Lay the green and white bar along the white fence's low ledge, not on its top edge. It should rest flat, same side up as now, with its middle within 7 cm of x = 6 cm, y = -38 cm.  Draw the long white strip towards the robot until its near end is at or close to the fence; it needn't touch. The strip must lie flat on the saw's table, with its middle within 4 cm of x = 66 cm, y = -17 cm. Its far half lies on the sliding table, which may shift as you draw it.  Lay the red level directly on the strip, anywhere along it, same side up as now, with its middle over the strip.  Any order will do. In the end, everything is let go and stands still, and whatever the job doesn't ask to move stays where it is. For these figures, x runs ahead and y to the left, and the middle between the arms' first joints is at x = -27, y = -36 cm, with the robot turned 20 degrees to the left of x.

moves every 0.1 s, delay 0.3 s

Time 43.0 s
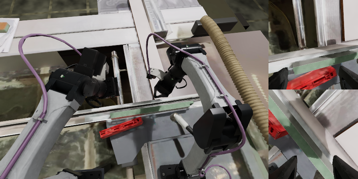C565 R528643311466592482548534581047 L477625306526591533595470508065

R484503487507486497500 L470487494505501507506
R480504482507484496500 L462485492506500508500
R484502487506487497500 L473487495505501506500
R485502487507487497507 L472486494505501506507
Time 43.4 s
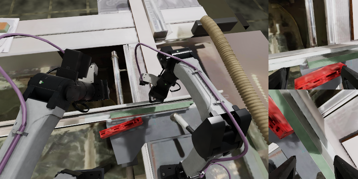C565 R522644305471594482538529588049 L466621302520591536597475508070

R485503487507486497507 L470487494505502507507
R481504483507484496500 L462484493505501508500
R484502487506487497500 L473486495505501506500
R485503488506487497500 L473486495505502506506
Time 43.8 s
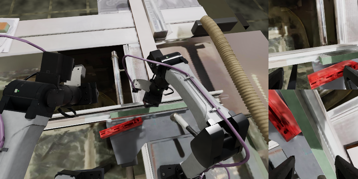C565 R516644301477596483526523594053 L456618298514591539598481508077

R485503487507487497500 L471484496506502507506
R481504483507484496500 L462481494507501508500
R485503486506487497500 L474483497506502506500
R485502488506488497506 L474481497506503506506
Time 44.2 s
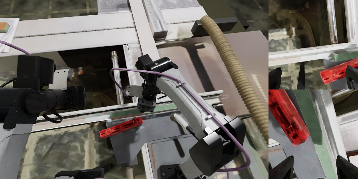C565 R510644296483597484514519597055 L446615294508591541599487508082

R485503487507487497506 L470480497507503507506
R481503484507485496500 L461476496508501508500
R485503486506487498500 L474478499508503506500
R484503486506487497500 L490481505507504504500
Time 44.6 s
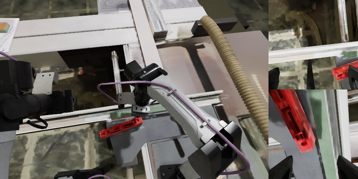C565 R504644291488598486502514599059 L435613290502591542599494509087

R484503486507486497500 L501486509506505501500
R481503485507485496500 L502488510506503500500
R486502489506488498500 L502488511506502500500
R489502493505490498506 L502488511506502500500
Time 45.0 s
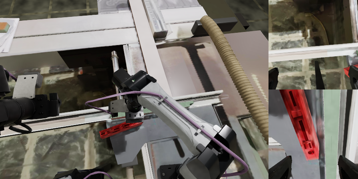C565 R498645286493599489489510599060 L426610287496590544599500510089

R490502496505492498506 L501488511506502500500
R489502495505491498500 L501488511506501500500
R488502495505491499500 L501488511506501500500
R489502497504492499500 L502488511507501500500
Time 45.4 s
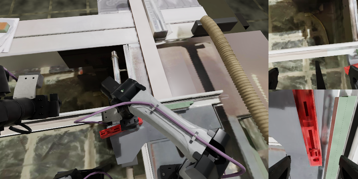C565 R494645281498600493477506597065 L426610287496590543600500509089

R490502499504493499500 L501488511507501500500
R489502498504493500500 L501488511506501500500
R489504497503493499500 L501489511506501500500
R491504499502494499500 L501489512506501499500
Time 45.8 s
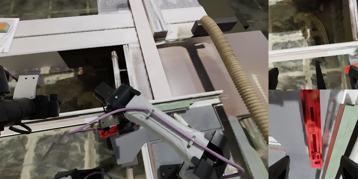C565 R491645278500600496471504596065 L426610286496590543600500508089

R493505501502496499500 L501489512506501499500
R495505503501497499500 L501489512506501500500
R496506502 L501489512506501500500
R496506501 L501489512506501500500
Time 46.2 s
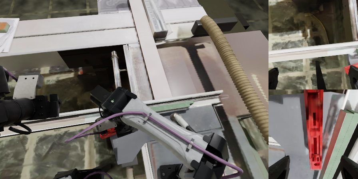C565 R489644277500600498467502594065 L427610286496590544600500508089

R496506501 L500489512506501500500
R496505501 L501489512506501500500
R497505501 L501489512506501500500
R496505501 L501489512506501500500
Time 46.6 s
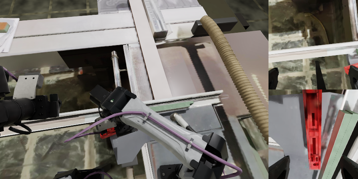C565 R489644277500600498467502594065 L427610286496590544600500508089

R497506501 L500489512506500500500
R497506501 L500489512506500500500
R497506501 L500490511506500500500
R497506501 L500491511505500499500
R497506501 L500491511505500499500
R497505501 L500491511505500499500
R497503501 L500492511505501500500
R498501501 L500492510505501500500
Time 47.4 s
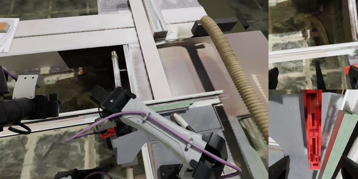C565 R489645277501600498466502594065 L427609287496590544600500508089

R498500501 L500494510504500500500
R498500501 L500495509504500500500
R498500501 L500495509504500500500
R498500501 L499495508504500500500
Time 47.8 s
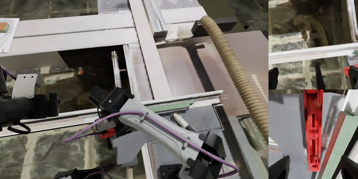C565 R489646277502600498465502594065 L427608287497589546600500508089

R498500501 L499495508503500500500
L499495508503500500500
L500495508503500500500
L500495508503500500500
L500496507
L499496507503500500500
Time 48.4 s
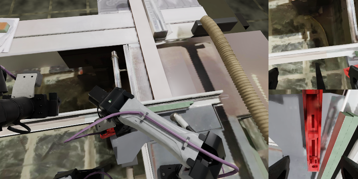C565 R488646277501600498465502594065 L427608287497589546600500508089

L499496507
L499496508
L500496508
L500496508503500500500
R500514498 L500496508503500500500
R500527497 L499496507
R501538495500500500495 L499496507503500500500
R502537495500500500495 L499496507
R499530498 L500496508
R498519501 L500496508503500500500
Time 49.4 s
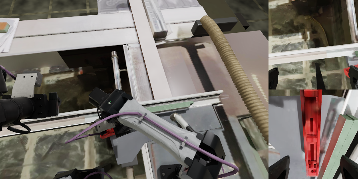C565 R488651277502600498464502593064 L427608287497589546600500508089

R499517500 L500496507
R501517499 L499496507
R503518497 L500496506
R504517496 L500496506
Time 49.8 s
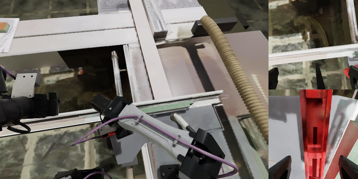C565 R487658276500600499463501593061 L427608288497588547600500508089

R504516496 L500497506
R504515496 L500497506
R504515496 L500497506
R505514496 L500497506
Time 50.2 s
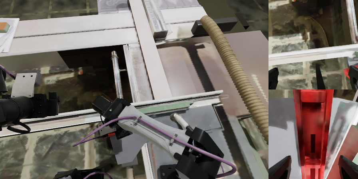C565 R487661276500600500463500593061 L427608288497588547600500508089

R505512496 L500497506
R505509496 L500497506
R505507496 L500498504
R506507496499502498500 L500499502
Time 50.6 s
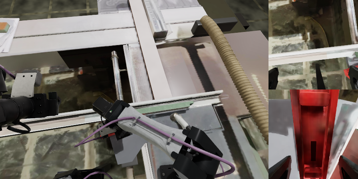C565 R487664276499600500463500593061 L427608288496588547600500508089

R507506496499502498500
R506505496499502498500
R504503497
R504503497
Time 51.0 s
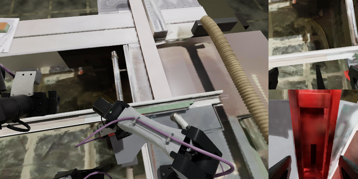C565 R487665276499600500463500593061 L426607289496588548600500507089

R504503498
R505503498
R504503498
R504503498
R504503498
R504503498
R504503498
R504503498
R503502498
R502501499
hold
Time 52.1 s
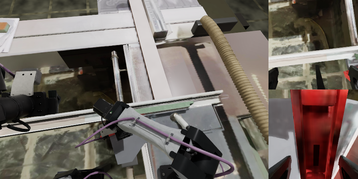C565 R487665276500600500463500593061 L426607289497587548600500507089

hold
R501500500500500500495
R501500500500500500495
R501500500500500500490
R501500500500500500490
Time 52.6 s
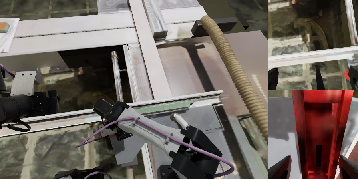C565 R488666275501600499464501593060 L426607289497587548600500508089

R501499500500500500490
R500499500500500500490
R500499500500500500490
R500499501500500500490
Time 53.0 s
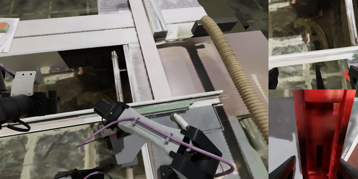C565 R488666275501600499464501593048 L426607289497587548600500508089

R500499501500500500490
R500499500500500500490
R501499499499500500490
R501499499499500500490
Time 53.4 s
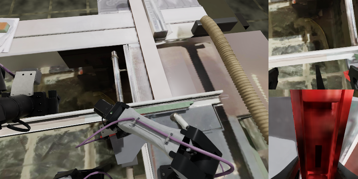C565 R488666275501600500464501593033 L426607289497587548600500508089

R501499499499500500495
R501499499499500500495
R500476499499500500495
R500453498499500500505
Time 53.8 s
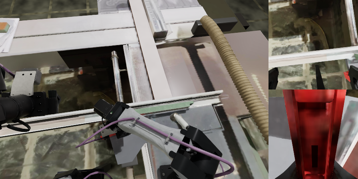C565 R488666275501600500464501593029 L426607289497587548600500508089

R503433502
R505422505
R520438511500501501500
R533457517499502500500
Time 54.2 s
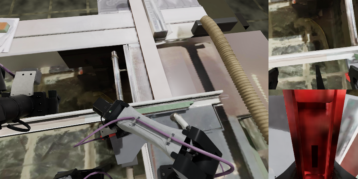C565 R488661276502600499464502593029 L426607289497587548600500508089

R541473522499503499500
R539481525
R533483528501500501500
R531483530503499503500
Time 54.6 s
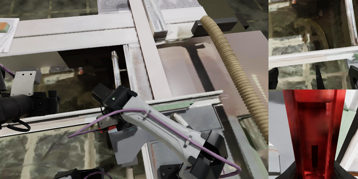C565 R492646281501600499468501595029 L426607289497587548600500508089

R520483521503498503500
R520483522504497503500
R522483525504497503500
R528484531504499503500
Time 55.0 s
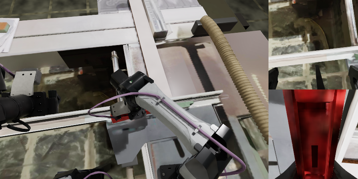C565 R504646290503600497474504596029 L426607289497587548600500508089

R522486525503499502500
R521488524503498502500
R521491524502498501500
R527493530
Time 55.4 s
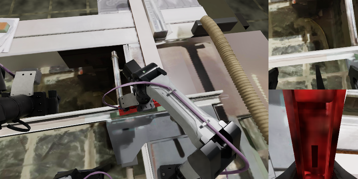C565 R512644298501600498476502597029 L426607289497587548600500508089

R522493524
R521493524501498501500
R522493525501498501500
R527492531502499501500
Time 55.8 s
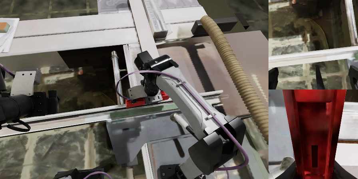C565 R519643306501600500478501598029 L426607289497587548600500508089

R522493523
R522493522501499501500
R523493524501499501500
R527493531501500501500
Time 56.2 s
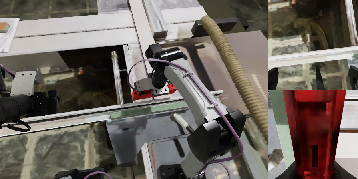C565 R527644315501600500481500598029 L426607289497587548600500508089

R523494523
R520504518
R519512516500498500500
R516514517
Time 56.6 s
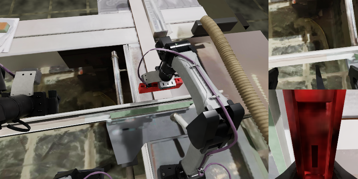C565 R537644325500600501485499599029 L426607289497587548600500508089

R513524518500499501500
R509530516
R503525511
R501526508501497501500
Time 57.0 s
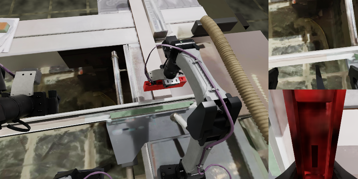C565 R541649327501600498485502599029 L426607289497587548600500508089

R501524509502498501500
R501523509
R502522507501498501500
R502517507
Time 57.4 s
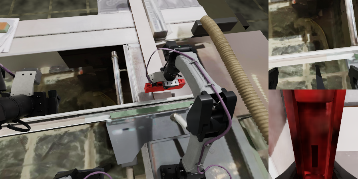C565 R543658329501600497485503599029 L426607289497587548600500508089

R501513507
R501511505
R501507504
R501507503
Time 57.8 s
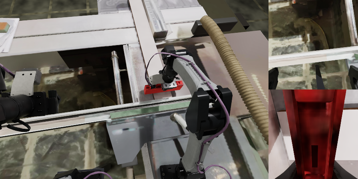C565 R543665330501600497484503599029 L426607289497587548600500508089

R501508503
R501509503
R501509502
R501506502
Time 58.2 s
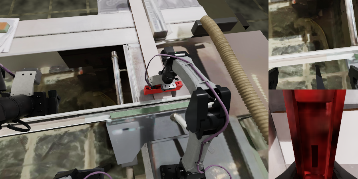C565 R543667330501600498484502599029 L426607289497587548600500508089

R501504502
R501503502
R501503502
R501503502
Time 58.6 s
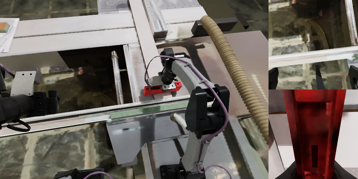C565 R543669330501600498484502599029 L426607289497587548600500508089

R501503502
R501503502
R501503502
R501503502
R501502502
R501502502
R501502502
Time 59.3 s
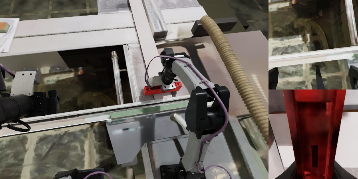C565 R543669330501600498483502599029 L426607289497587548600500508089

R500502502
R500503502500501500532
R500502502500501500532
R500502500500501500519
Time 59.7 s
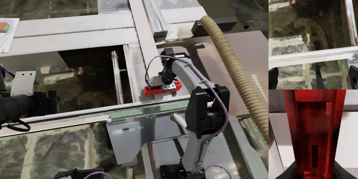C565 R543669330501600498482502598029 L426607289497587548600500508089

R499499498
R499498497
R499497497
R499473496
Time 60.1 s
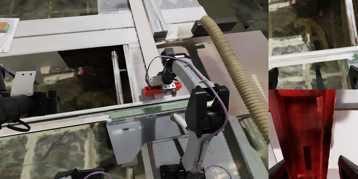C565 R543671332500600499483501599060 L426607289497587548600500508089

R499450496
R502430489
R506420481
R514425458497500500500
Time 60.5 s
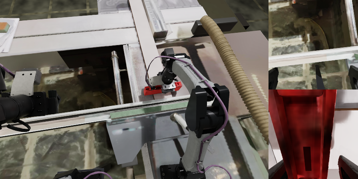C565 R543669332500600499483501599060 L426607289497587548600500508089

R512443460496500500500
R516447452497500500500
R509466463496500499500
R505478471496500499500
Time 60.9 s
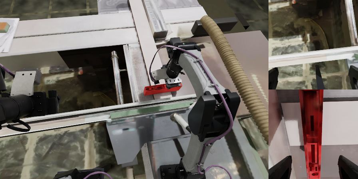C565 R546651330500600501483499599060 L426607289497587548600500508089

R501484482
R500488487
R499487488
R499487488
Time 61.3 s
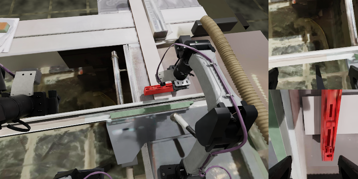C565 R549643323500600499484501599060 L426607289497587548600500508089

R499487488
R499487488
R499487488
R499487488
R499487489
R499486489
R500487490
R500488492
R500489493
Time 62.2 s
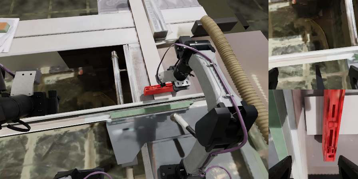C565 R549643322500600498483502599060 L426607289497587548600500508089

R499489493
R499489493
R499489493
R500489493
R500489493
R500489493
R500489493
R499489493
R500490494
R500494496
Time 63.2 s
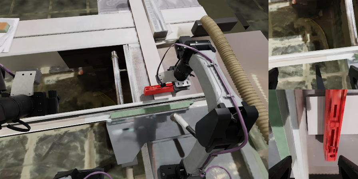C565 R549643321500600498483502599060 L426607289497587548600500508089

R500497498
R500498499
R500498499
R500498499
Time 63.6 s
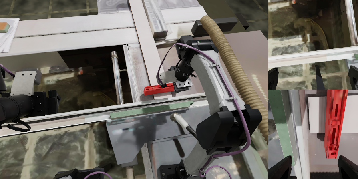C565 R549641320500600498483502599060 L426607289497587548600500508089

R500498499
R500498499
R500498500
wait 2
R500498501
R500498501
R500498501
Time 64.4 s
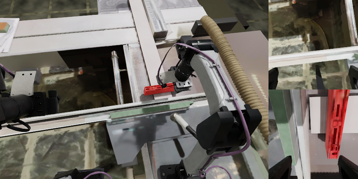C565 R549641319500600497483503599060 L426607289497587548600500508089

R500498501
R500498501
R500498501
R500498501
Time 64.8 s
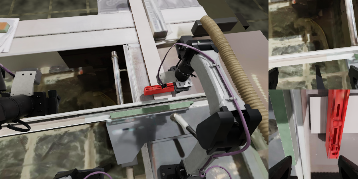C565 R549641319500600497483503599060 L426607289497587548600500508089

R500498501
R500498501
R499498501
R499498501
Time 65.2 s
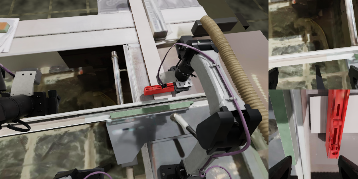C565 R549641319500600497483503599060 L426607289497587548600500508089

R499499501
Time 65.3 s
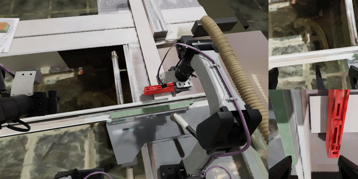C565 R550641319501600497484503599060 L426607289497587548600500508089

done
